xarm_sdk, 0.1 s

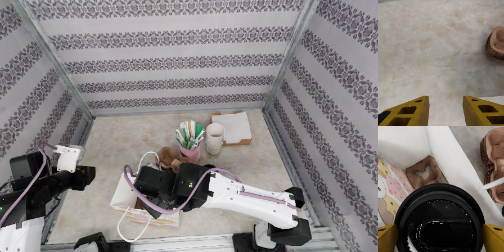R 127 50 282, 30 35 -89, 76 -65 0, 74. L 220 306 296, 69 -13 -71, -18 -98 0, 30. Camera -65 -38 849, 63 -2 -77, -5 -100 -2
right.set_servo_cartesian([127.4, 50.2, 282.4, -179.8, -27.6, 49.5])
right.set_gripper_position(678)
left.set_servo_cartesian([219.5, 306.2, 295.6, 179.7, -44.4, -9.9])
left.set_gripper_position(278)

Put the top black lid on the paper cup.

right.set_servo_cartesian([129.3, 50.5, 281.3, -179.9, -27.5, 49.1])
right.set_gripper_position(665)
left.set_servo_cartesian([219.5, 306.2, 295.8, 179.7, -44.4, -10.0])
left.set_gripper_position(280)
